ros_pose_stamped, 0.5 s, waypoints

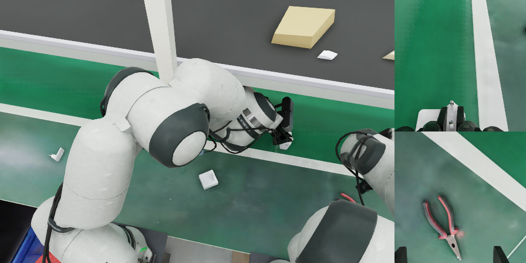R 330 -481 174, 0 -19 -98, 59 -79 16, 89. L 496 -243 75, 0 -71 -70, -100 0 0, 14. Camera 5 15 950, 46 9 -89, 20 -98 0
right_pose: {position: {x: 0.3303, y: -0.4813, z: 0.1737}, orientation: {x: 0.946, y: 0.308, z: -0.031, w: 0.092}}
right_gripper: {position: 0.0887}
left_pose: {position: {x: 0.4964, y: -0.2434, z: 0.0747}, orientation: {x: 0.652, y: -0.652, z: 0.275, w: 0.273}}
left_gripper: {position: 0.0138}

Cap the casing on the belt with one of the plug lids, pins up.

right_pose: {position: {x: 0.3303, y: -0.4810, z: 0.1739}, orientation: {x: 0.946, y: 0.308, z: -0.030, w: 0.092}}
right_gripper: {position: 0.0886}
left_pose: {position: {x: 0.4960, y: -0.2451, z: 0.0747}, orientation: {x: 0.651, y: -0.651, z: 0.275, w: 0.275}}
left_gripper: {position: 0.0004}
